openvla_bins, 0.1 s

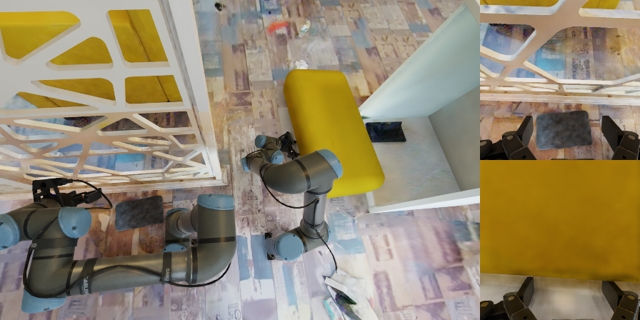R 366 -71 1319, 84 10 53, 16 88 -44, 87. L -562 118 775, -6 -17 98, 99 -10 4, 87. Camera 1217, 4 -34 -94

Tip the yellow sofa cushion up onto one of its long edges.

128 128 127 126 129 130 255 128 128 128 128 128 128 255
